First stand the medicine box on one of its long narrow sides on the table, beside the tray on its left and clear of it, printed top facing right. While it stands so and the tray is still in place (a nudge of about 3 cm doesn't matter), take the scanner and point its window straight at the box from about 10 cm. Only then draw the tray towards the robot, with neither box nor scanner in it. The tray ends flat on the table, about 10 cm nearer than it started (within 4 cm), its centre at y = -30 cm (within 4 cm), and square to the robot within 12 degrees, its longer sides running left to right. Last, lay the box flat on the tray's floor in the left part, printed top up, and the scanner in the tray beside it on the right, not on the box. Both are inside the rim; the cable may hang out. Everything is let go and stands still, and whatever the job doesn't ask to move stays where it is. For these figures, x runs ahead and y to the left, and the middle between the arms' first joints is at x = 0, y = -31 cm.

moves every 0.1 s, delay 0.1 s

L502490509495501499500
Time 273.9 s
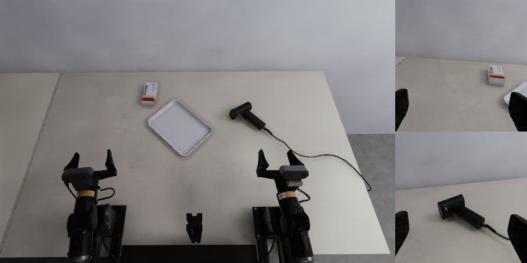C562 R564692328493510599598518505100 L411689326487511598599500513100

L504479518491503498500
L507466534486504497500
L510459546485505496500
L510468549485505497500
L510480547486504497500
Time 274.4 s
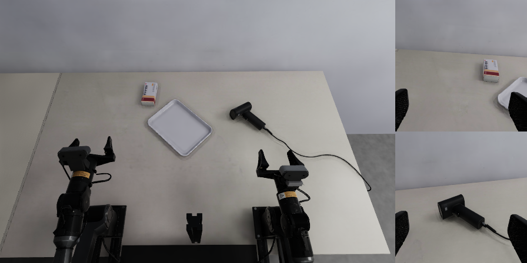C562 R564692328493510599598518505100 L413681335491526596600500509100

L509489544487503498500
L506493531491502499500
L506497532492502499500
L508501536491502499500
L510502542489503499500
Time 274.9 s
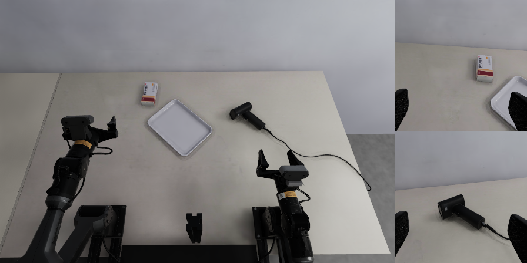C562 R564692328493510599598518505100 L416676352496542590600498505100

L508501532492502499500
L508504532493502500495
L510510535492502499495
L512511541491502499500
L509509531493502500500
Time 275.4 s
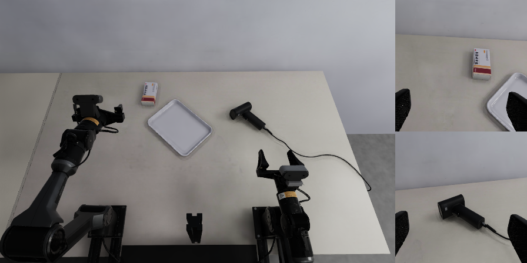C562 R564692328493510599598518505100 L419679367499554584600498503095

L510512530493502500500
L511516532493502500500
L513519537492502500500
L510515528494501500500
L510517527494501500500
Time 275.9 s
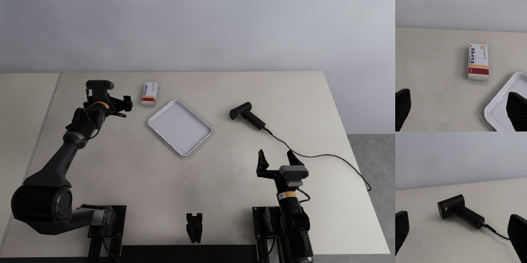C562 R564692328493510599598518505100 L424686380501563578600498501095

L511521528493501500500
L513525532492502501500
L511520525494502501500
L511522523494502501500
L512525524494501501500
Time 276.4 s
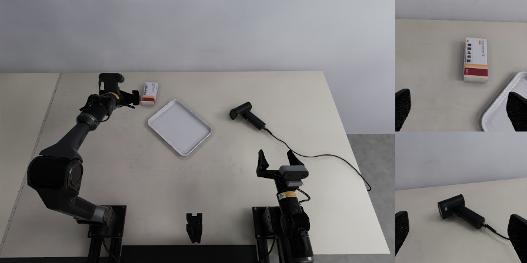C562 R564692328493510599598518505100 L427695391502570571600498499095

L514530528493502501500
L511524521495501500500
L511526519495501501500
L512528520495501501500
L514532523494502501500
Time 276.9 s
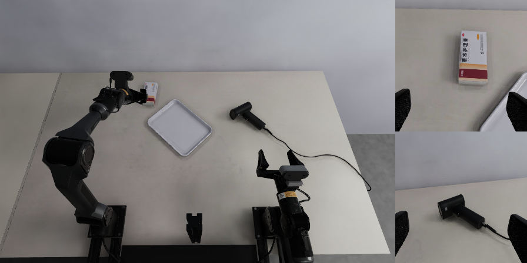C562 R564692328493510599598518505100 L431706400502576565600499498095

L511527517495502501500
L509524514495501501500
L509521512496501500500
L509519511496501500500
L508517509497501500500
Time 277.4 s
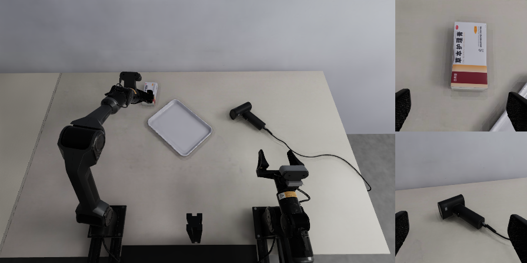C562 R564692328493510599598518505100 L435717406502580560600500497095

L508514508
L508511506498501500500
L507509506
L506507505
L505507505498500500500
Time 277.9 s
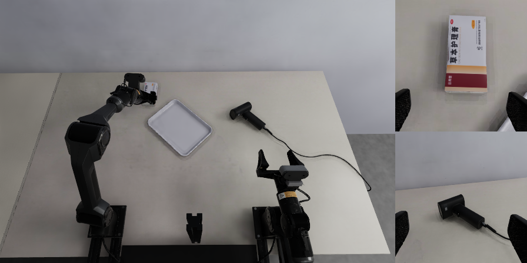C562 R564692328493510599598518505100 L437723408502582557600501496095

L506507505
L505506504
L505504503
L504502502
L503500502
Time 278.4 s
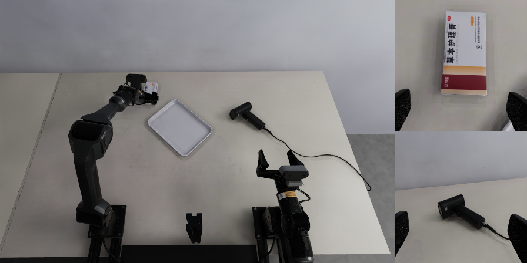C562 R564692328493510599598518505100 L437726409502583556600500496095

L503499501
L503499501
L503499501
L503499501
L503499501
L502499501
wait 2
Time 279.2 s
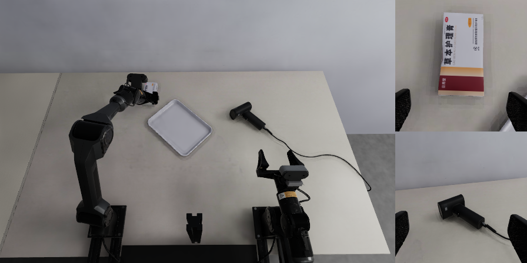C562 R564692328493510599598518505100 L438726410502583556600500496095

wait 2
L500509506
L501518512500501500500
L501528518
L501533523500502500500
L501529523
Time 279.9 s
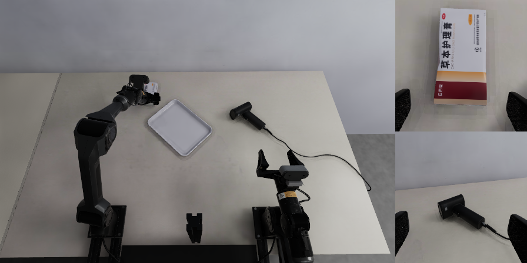C562 R564692328493510599598518505100 L439733413502584555600501495095

L501524521
L501515515
L500508511
L499502507
L499499505
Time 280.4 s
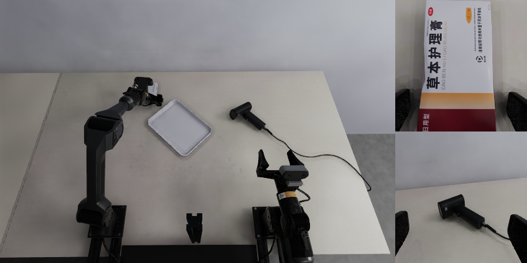C562 R564692328493510599598518505100 L440742418502584554600501494095

L499498504502500499495
L498497504502500499495
L498497504502500499492
L498498504502500499492
L498498503502499499492
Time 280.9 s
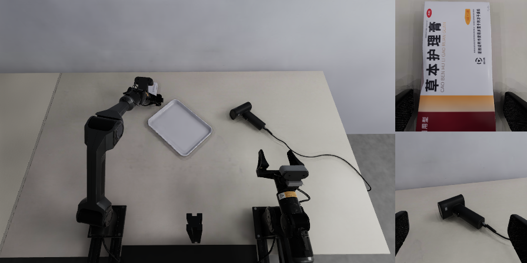C562 R564692328493510599598518505100 L440743419503584554600501493087

L498498503502499499492
L498498503501499499492
L498498503501499499492
L498498502501499499492
L498499502501499499492
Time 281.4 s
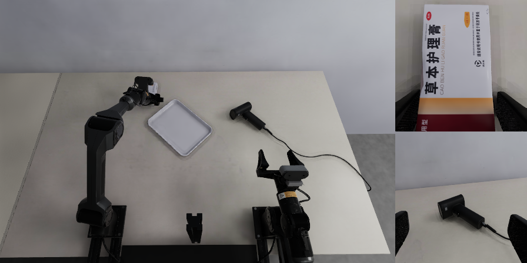C562 R564692328493510599598518505100 L440742419503584555600501493072

L498499501501499499492
L498499501501500499492
L498499501501499499492
L497499501501499499492
L498499502501499499495
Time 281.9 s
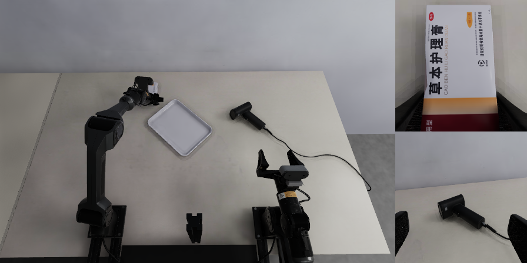C562 R564692328493510599598518505100 L440742419503584555600501493061

L498499501501500499495
L498488501501500499506
L498476501
L497465500500500501500
L496453500501501502500
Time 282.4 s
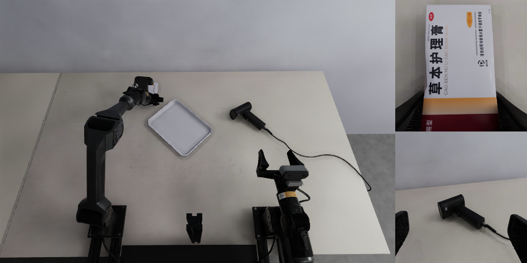C562 R564692328493510599598518505100 L440741419503584553600501493060

L496453497500505505500
L495459493499509508500
L495472491498509508500
L495482491498509508500
L495487493499508508500
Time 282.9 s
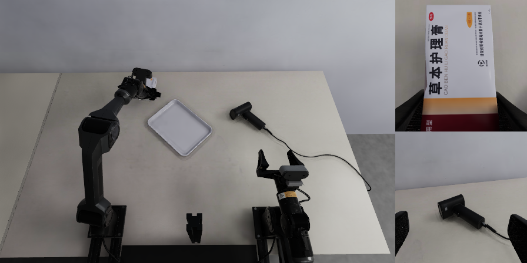C562 R564692328493510599598518505100 L439729417501586551599507486060

L495489495500506506500
L496490496500505505500
L498491495500505504500
L498493495500504503500
L499493497500503502500
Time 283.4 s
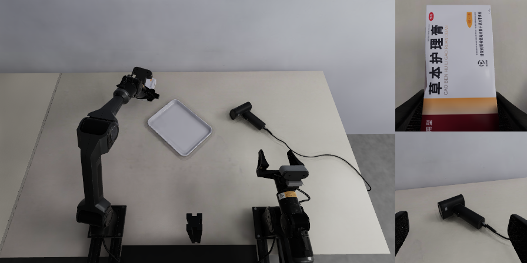C562 R564692328493510599598518505100 L437727415498587549597514479060

L500493498
L500493499
L500493500
L500493500
L500492501
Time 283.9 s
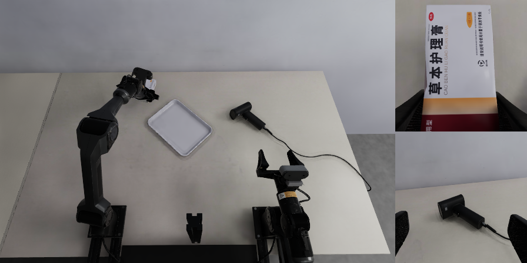C562 R564692328493510599598518505100 L437727414498588548596515477060

L500492501
L500492501
L501492501
L501492501
L500493501
L500493501
L501493501
L499492496500504504500
L498491492499507507500
L496490486497512512500
L494491482495515515500
L493492479494517517500
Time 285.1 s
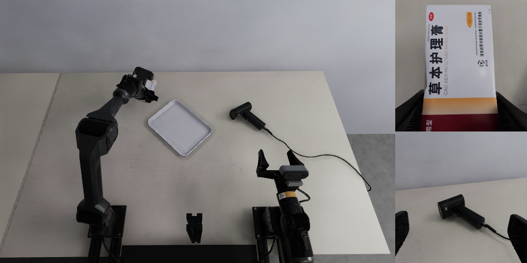C562 R564692328493510599598518505100 L436724412495588547592522468060

L492492478493518518500
L492493477493518519500
L492493477493518519500
L492493477493518519500
L492493477493518518500
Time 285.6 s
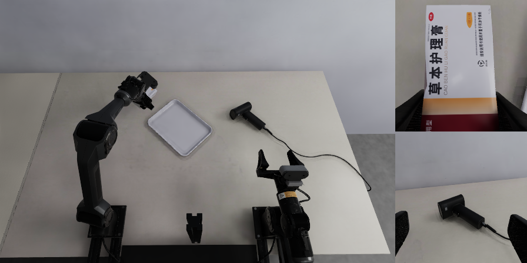C562 R564692328493510599598518505100 L433722403484590541574539444060

L491494477493518518500
L491495477493518519500
L491495477493518519500
L491495477493518519500
L491496477493518519500
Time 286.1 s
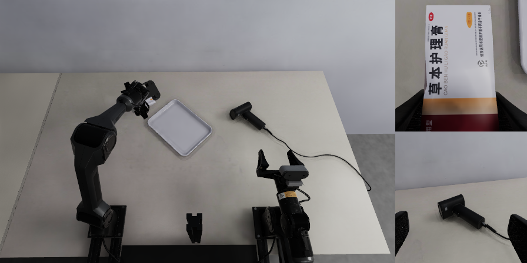C562 R564692328493510599598518505100 L430720395472588539546548425060

L491496477493518519500
L491497477492518519500
L490497477492518519500
L490497477492518519500
L490497477493518519500
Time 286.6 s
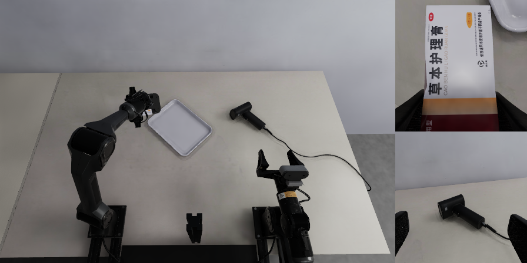C562 R564692328493510599598518505100 L427719387462583540513547413060

L490498478493518519500
L490498478493517519500
L490498478493517520500
L490499477493517520500
L490499477493518520500
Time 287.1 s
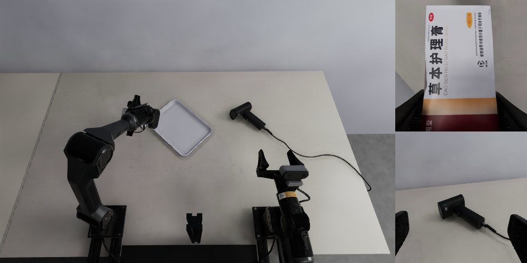C562 R564692328493510599598518505100 L424718378452576544479538410060

L490499478492518520500
L489500478492518520500
L489500478493517520500
L489501477493517520500
L489501478493517520500
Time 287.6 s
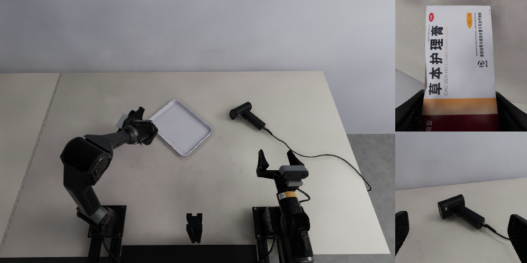C562 R564692328493510599598518505100 L421718370446568550449521417060

L490502480494515518500
L491503483495514516500
L492505488496509512500
L493507491498506509500
L494507494499502505500
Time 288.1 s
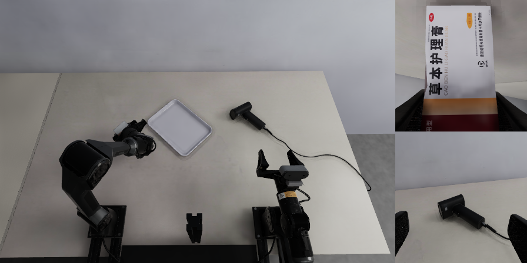C562 R564692328493510599598518505100 L419720364445561556431504428060

L494509495499500504500
L494508496499500503500
L495508496499500503500
L495508495498499503500
L495507495498499502500
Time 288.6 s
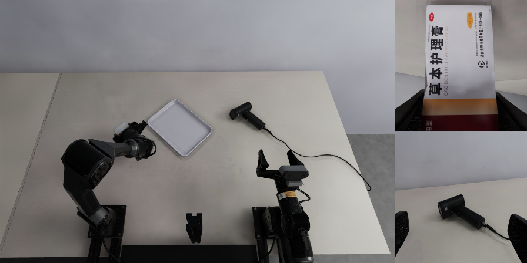C562 R564692328493510599598518505100 L419721364445559559429504429060

L495507494498499502540
L495508494497499502540
L495507494497499502527
L495506495498499502507
L495505495
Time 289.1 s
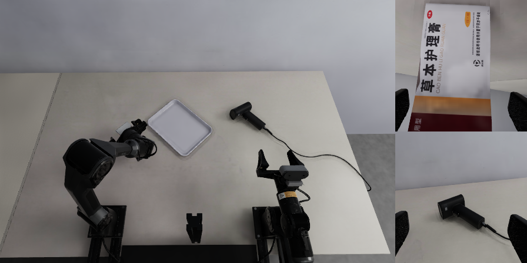C562 R564692328493510599598518505100 L419722364444559558430503429099

L495505495
L495505495
L495505495495496499500
L495505494493493496500
L497505494490488492500
L496504494489484488500
L497503494488482486500
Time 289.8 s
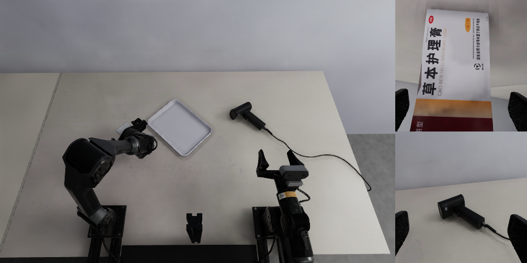C562 R564692328493510599598518505100 L420722364444565551435502424099

L497503494488482485500
L498503494489482484500
L498503493489482484500
L497503492489481484500
L497503491490481483500
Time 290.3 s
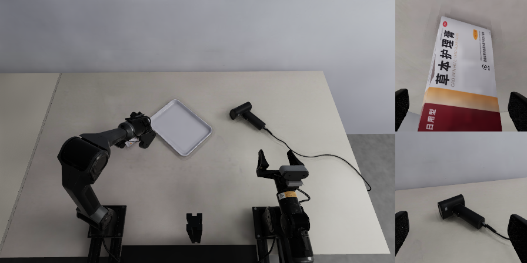C562 R564692328493510599598518505100 L420723364450581531453504412099

L498505491490481483500
L499506491491482482500
L500506492492482482500
L500505492493482481500
L501505493494481481500
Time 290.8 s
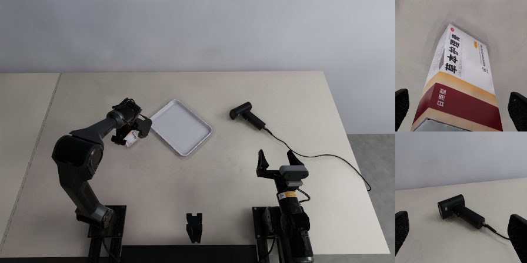C562 R564692328493510599598518505100 L420722363468594511480504402099

L502505494495482481500
L502505494496482481500
L503504494497482480500
L503504495498482480500
L504503496500482480500
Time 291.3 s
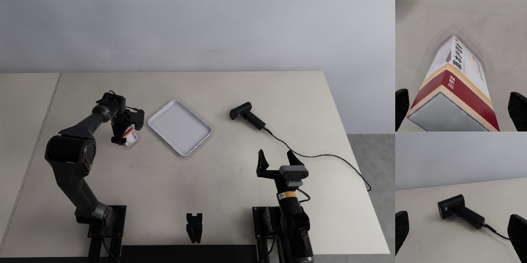C562 R564692328493510599598518505100 L420723362488599502503503400099

L504501498502482480500
L504501498503482480500
L504500498505482480500
L504500499506482480500
L504500499507481481500
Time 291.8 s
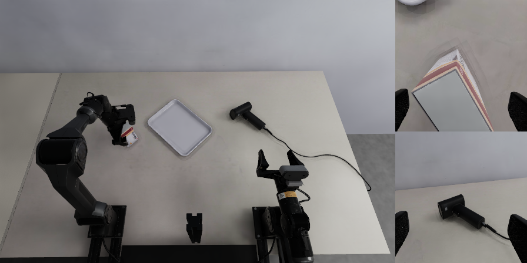C562 R564692328493510599598518505100 L422723361516599505531500405099

L504499500508481481500
L503499500509481482500
L503499501509481482500
L502499501510481483500
L502498502511481483500
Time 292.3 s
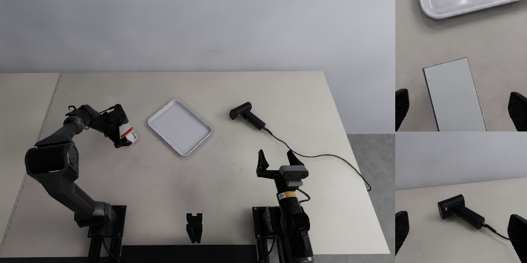C562 R564692328493510599598518505100 L423723361536591522553499415099

L501498502512482485500
L501498502511483487500
L500498502509487490500
L500498501506490492500
L499499501504494495500
